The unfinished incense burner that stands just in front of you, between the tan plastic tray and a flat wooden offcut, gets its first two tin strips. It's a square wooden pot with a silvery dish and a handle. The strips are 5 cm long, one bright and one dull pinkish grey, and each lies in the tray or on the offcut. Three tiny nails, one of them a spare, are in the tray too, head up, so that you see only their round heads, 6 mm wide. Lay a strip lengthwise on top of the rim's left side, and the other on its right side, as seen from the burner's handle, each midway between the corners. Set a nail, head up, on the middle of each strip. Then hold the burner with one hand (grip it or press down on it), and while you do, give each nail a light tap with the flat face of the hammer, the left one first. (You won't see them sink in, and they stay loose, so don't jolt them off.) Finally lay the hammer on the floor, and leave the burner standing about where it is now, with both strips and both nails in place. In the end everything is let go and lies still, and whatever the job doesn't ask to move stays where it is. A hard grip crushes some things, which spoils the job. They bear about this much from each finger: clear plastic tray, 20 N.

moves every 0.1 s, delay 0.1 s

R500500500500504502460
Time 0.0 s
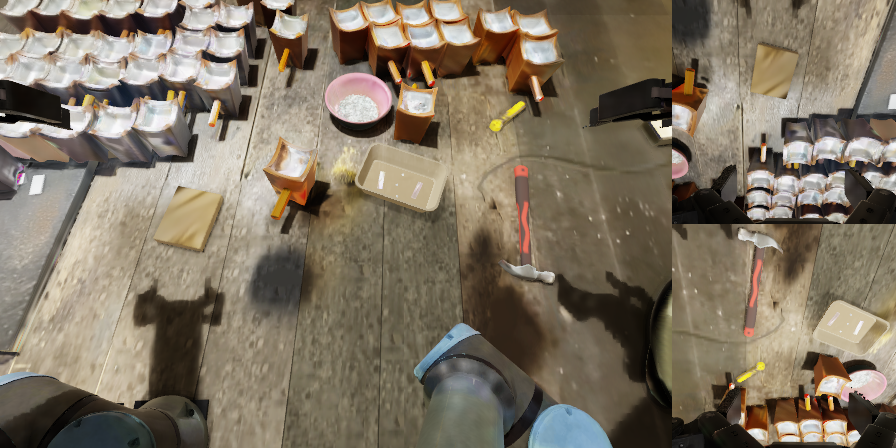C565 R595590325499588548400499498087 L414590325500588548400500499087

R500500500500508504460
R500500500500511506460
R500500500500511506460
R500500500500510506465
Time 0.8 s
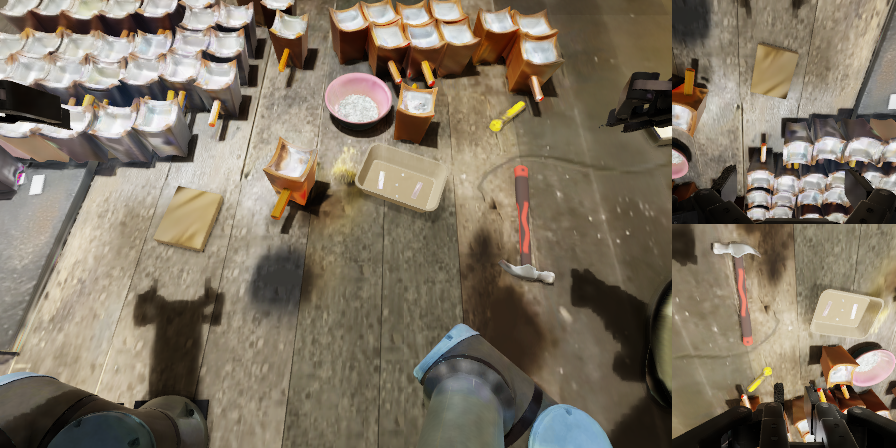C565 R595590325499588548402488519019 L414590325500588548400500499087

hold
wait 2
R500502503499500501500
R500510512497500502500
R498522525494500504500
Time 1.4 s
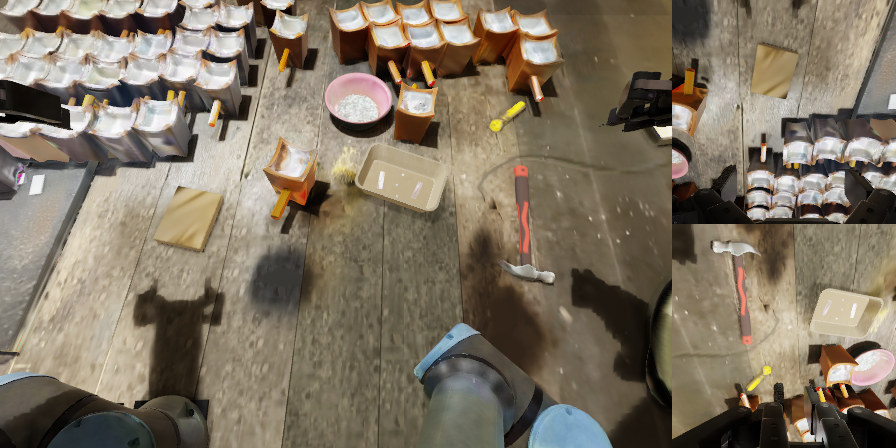C565 R595591326498588548402488518019 L414590325500588548400500499087

R494535539491500505500
R487548550489500506500
R476563558487500505500
R463577562485499504500
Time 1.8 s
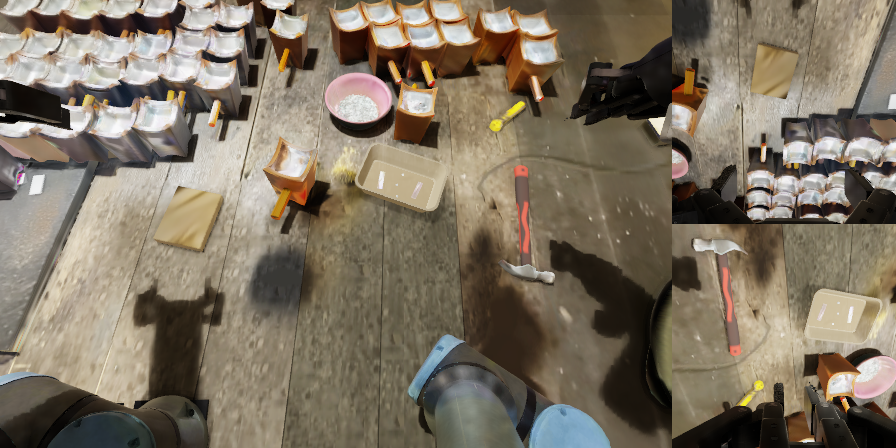C565 R591607343491593536404483520019 L414590325500588548400500499087

R448590561484499502500
R435600556483499500500
R424607546484500498500
R418609533485500496500
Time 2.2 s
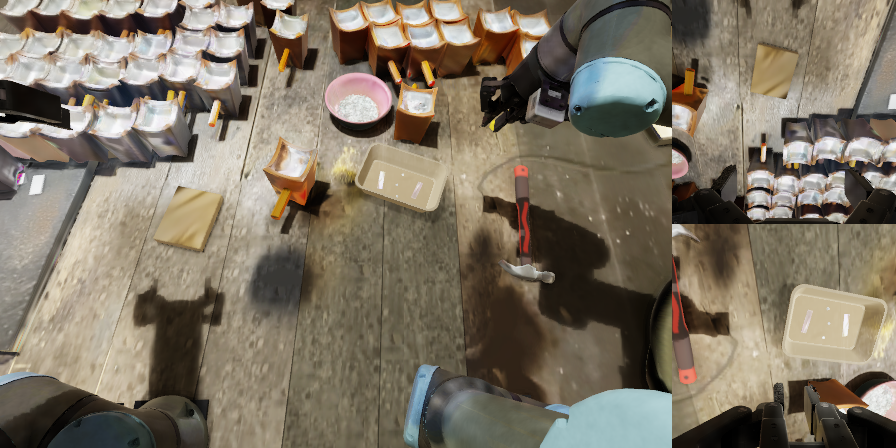C565 R574636362490598519404485522019 L414590325500588548400500499087

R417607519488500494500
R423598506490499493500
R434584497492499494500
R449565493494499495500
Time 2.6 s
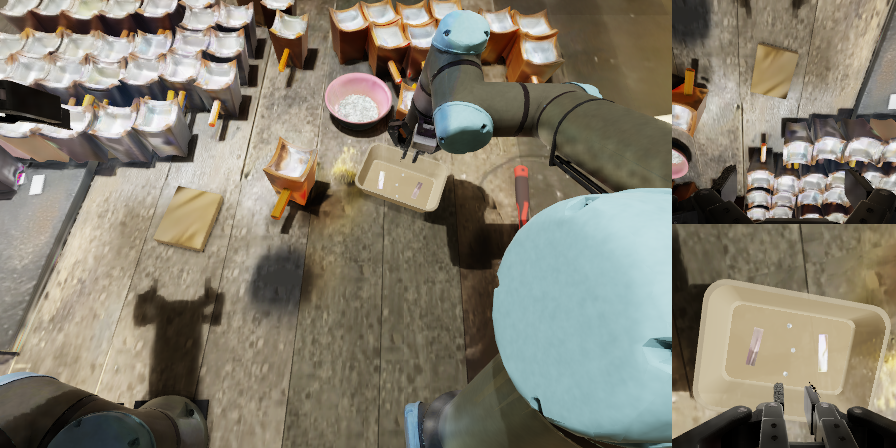C565 R545673368496600504403495523019 L414590325500588548400500499087

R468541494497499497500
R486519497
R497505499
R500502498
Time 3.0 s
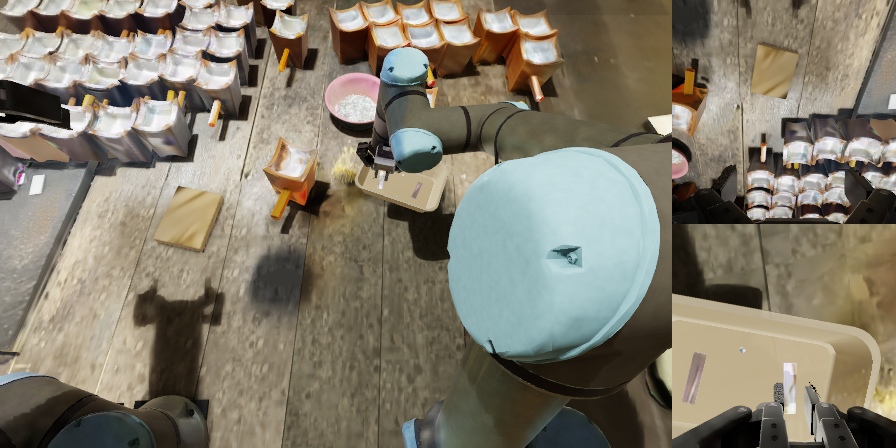C565 R534687367500600501403499522019 L414590325500588548400500499087

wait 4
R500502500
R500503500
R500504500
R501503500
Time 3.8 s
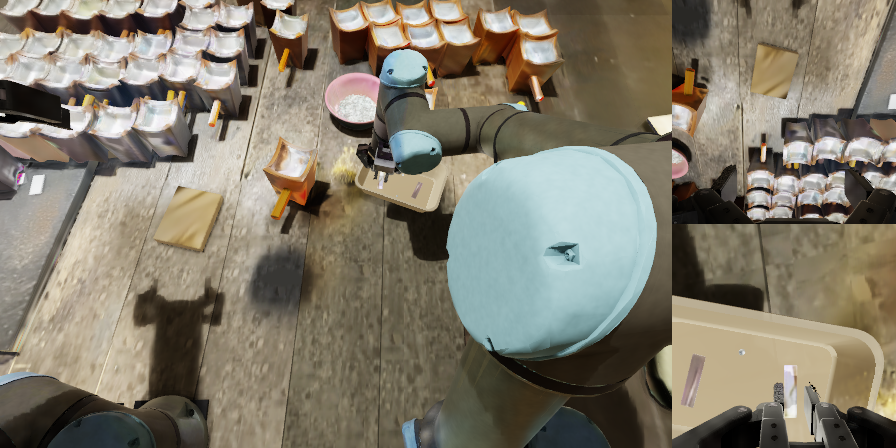C565 R534688367500600500403500522019 L414590325500588548400500499087

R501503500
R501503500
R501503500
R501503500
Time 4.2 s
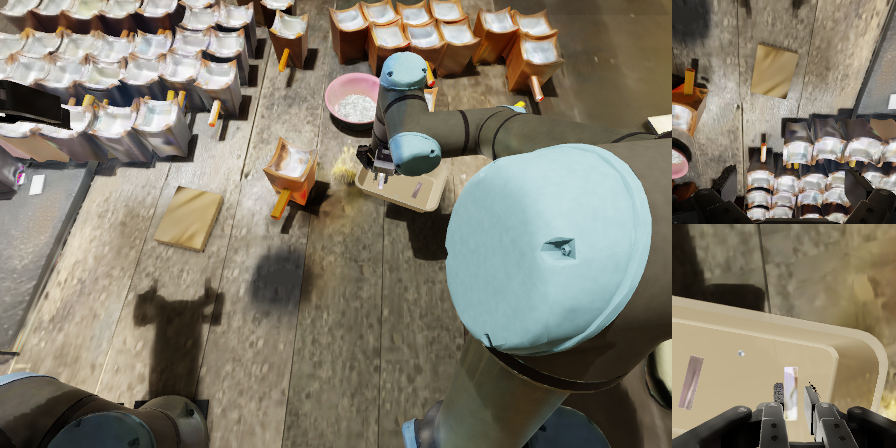C565 R534689367500600500403500522019 L414590325500588548400500499087

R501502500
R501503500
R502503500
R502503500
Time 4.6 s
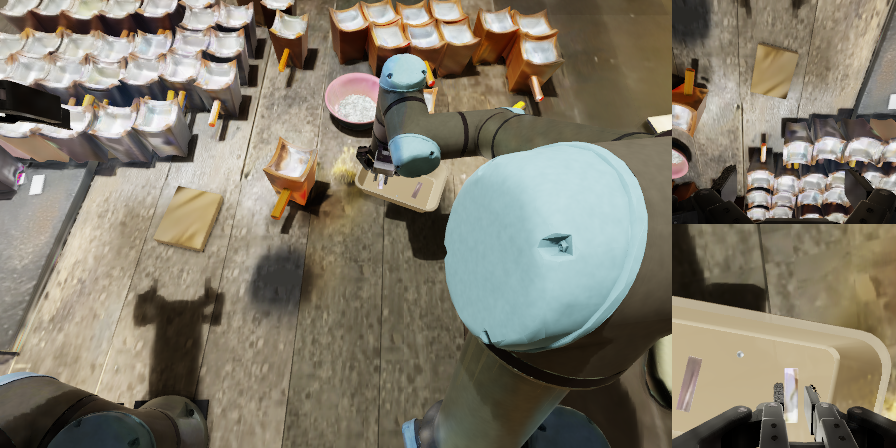C565 R534690366500600500403500522020 L414590325500588548400500499087

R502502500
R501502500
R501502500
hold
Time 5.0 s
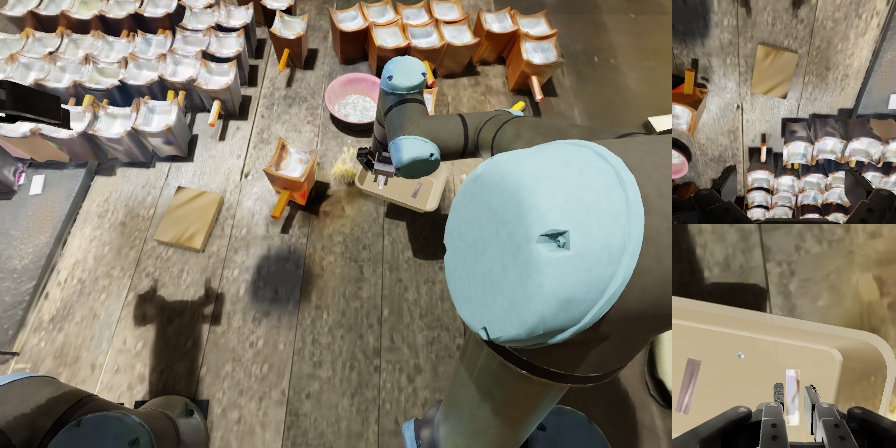C565 R535691366500600500403500522020 L414590325500588548400500499087

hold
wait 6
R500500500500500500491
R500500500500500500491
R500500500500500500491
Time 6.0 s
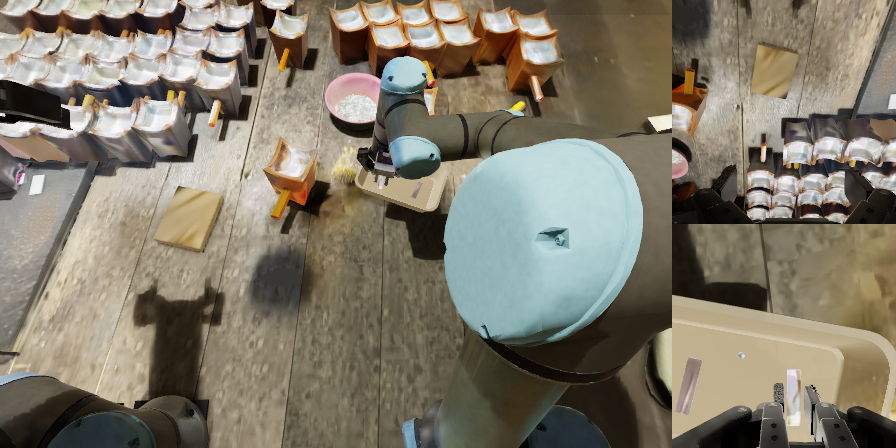C565 R535691366500600500403500522016 L414590325500588548400500499087

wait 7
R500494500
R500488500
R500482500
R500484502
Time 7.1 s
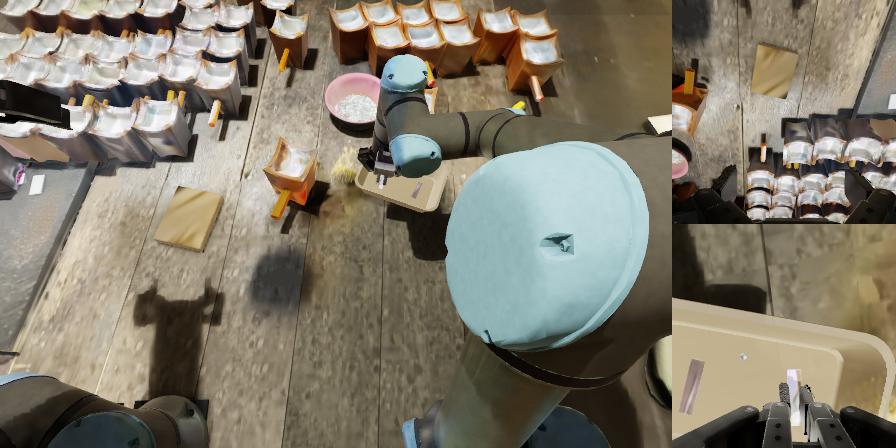C565 R535689366500600500403500522011 L414590325500588548400500499087

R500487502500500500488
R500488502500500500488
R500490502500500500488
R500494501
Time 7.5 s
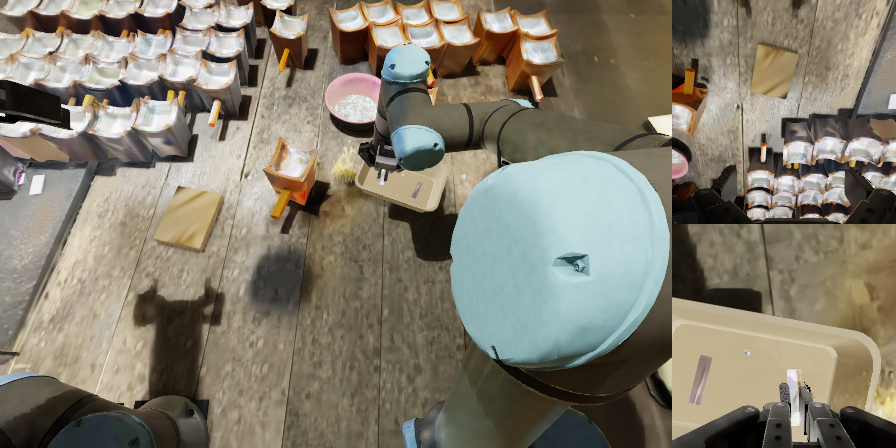C565 R535685366500600499403500522010 L414590325500588548400500499087

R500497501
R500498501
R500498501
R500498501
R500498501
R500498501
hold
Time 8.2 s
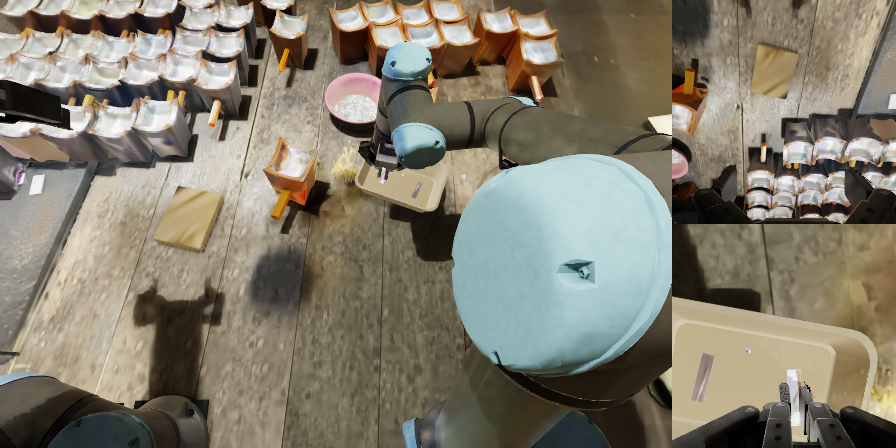C565 R535684366500600500403500522010 L414590325500588548400500499087

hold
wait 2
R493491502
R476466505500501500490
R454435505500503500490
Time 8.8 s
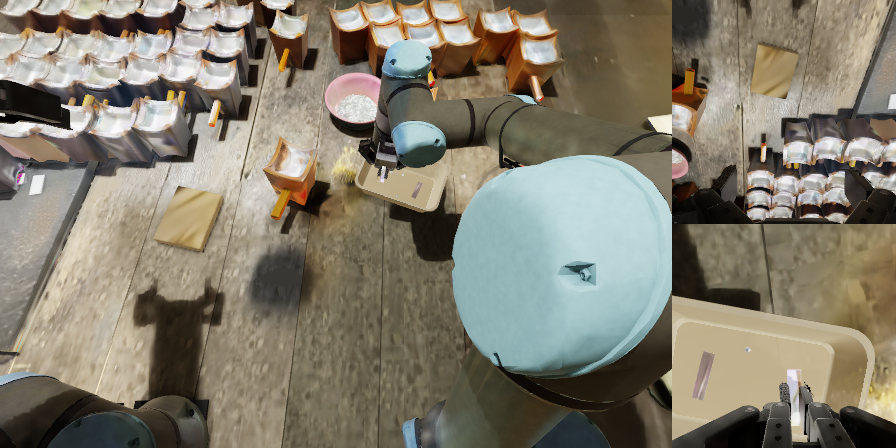C565 R533680367500600499403500523010 L414590325500588548400500499087

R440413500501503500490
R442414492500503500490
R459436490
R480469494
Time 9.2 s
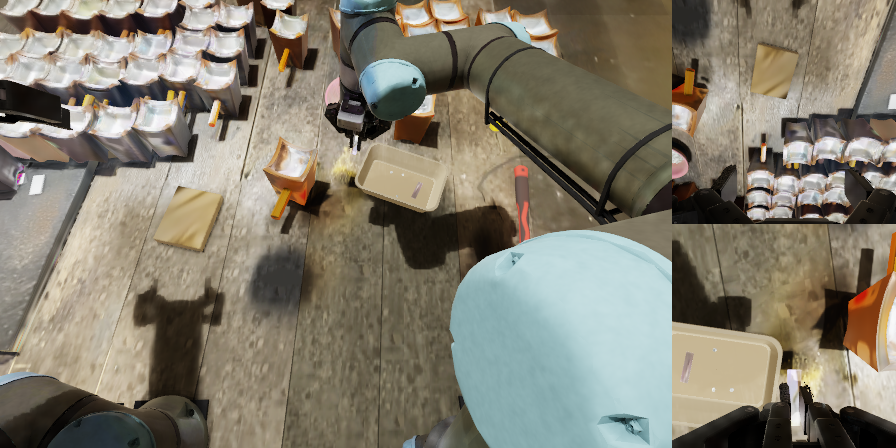C565 R515654367500600500403500526010 L414590325500588548400500499087

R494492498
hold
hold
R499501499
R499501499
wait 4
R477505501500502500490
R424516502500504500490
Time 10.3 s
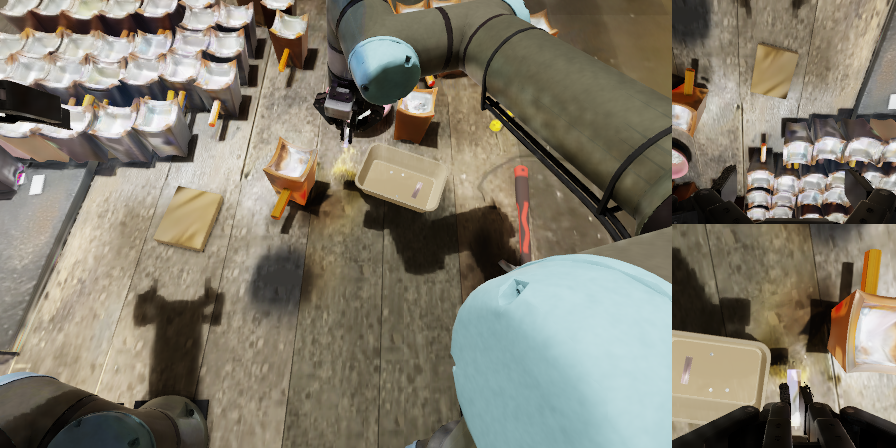C565 R512649366500600500404500526010 L414590325500588548400500499087

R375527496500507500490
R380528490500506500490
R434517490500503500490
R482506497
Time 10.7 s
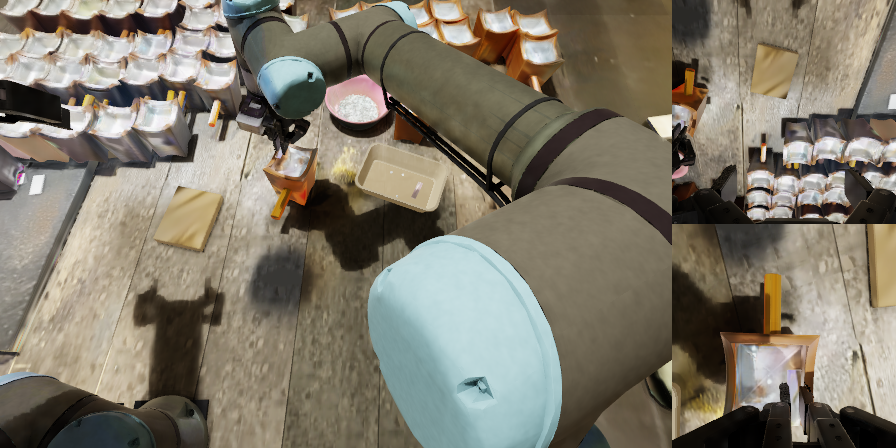C565 R474658363500600500406500533010 L414590325500588548400500499087

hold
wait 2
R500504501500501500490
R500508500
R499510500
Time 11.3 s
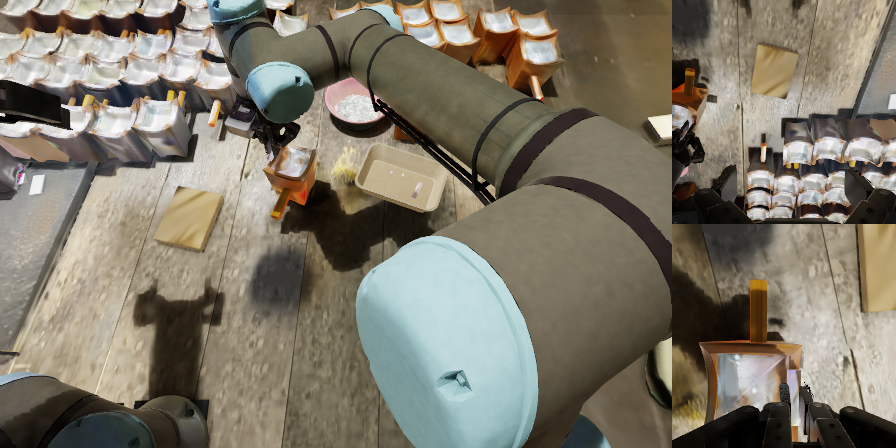C565 R473659364500600500406500533010 L414590325500588548400500499087

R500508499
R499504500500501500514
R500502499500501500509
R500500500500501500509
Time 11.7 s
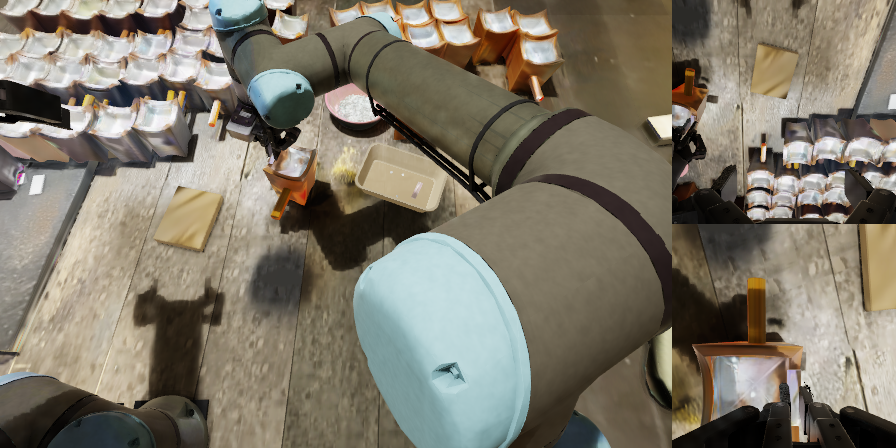C565 R473660364500600500406500534014 L414590325500588548400500499087

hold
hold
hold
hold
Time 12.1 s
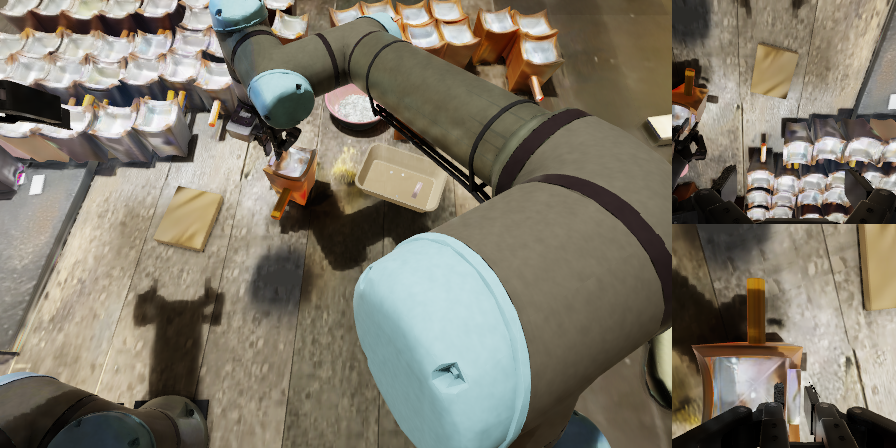C565 R473660364500600500406500535019 L414590325500588548400500499087

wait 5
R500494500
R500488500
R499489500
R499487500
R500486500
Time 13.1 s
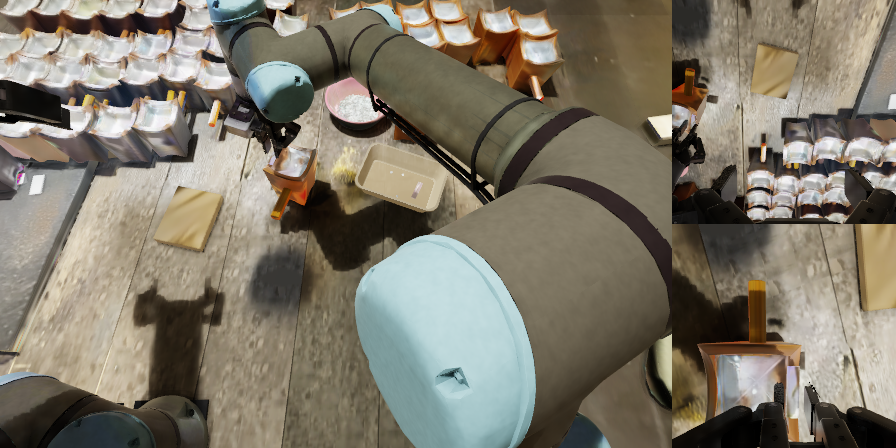C565 R473658364500600500406500535019 L414590325500588548400500499087

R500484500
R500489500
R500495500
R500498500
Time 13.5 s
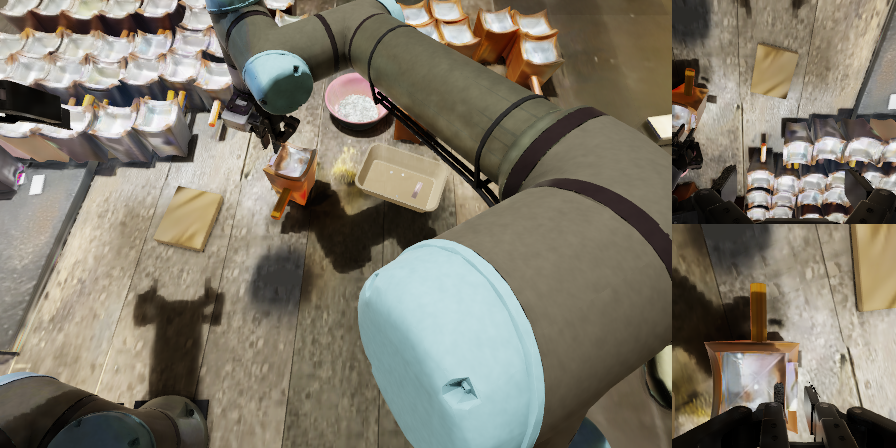C565 R473654364500600500406500535019 L414590325500588548400500499087

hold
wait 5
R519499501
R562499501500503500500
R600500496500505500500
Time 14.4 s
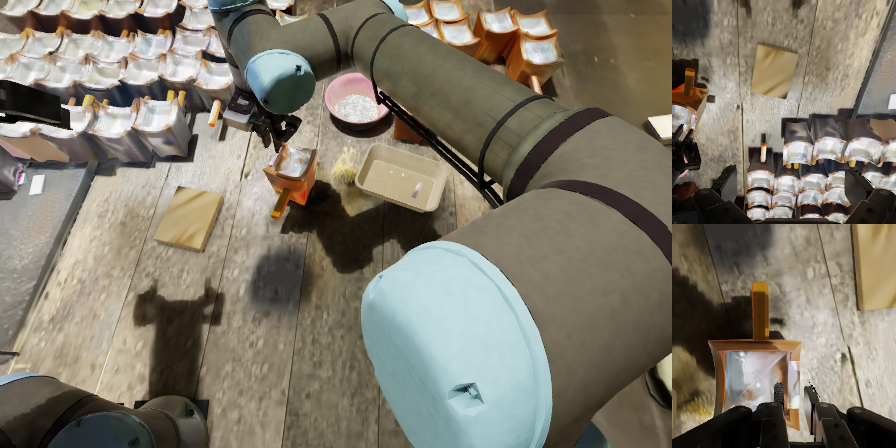C565 R480653364500600500406500535019 L414590325500588548400500499087

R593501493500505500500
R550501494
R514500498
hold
